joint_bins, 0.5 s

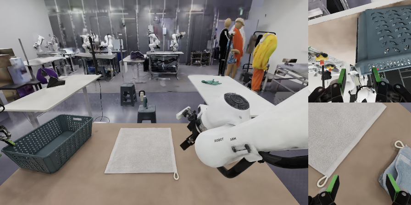R joints 20 -17 4 -158 2 172 -18, 467 -211 125, 48 19 -85, 61 -77 17, 85. L joints 10 12 35 -113 -34 81 -19, 399 595 134, -7 -75 -66, 97 -20 12, 49. Camera -65 -57 582, 90 2 -43, 2 -100 0

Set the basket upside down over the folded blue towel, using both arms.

128 128 128 128 128 128 128 255 130 135 126 125 123 128 134 1
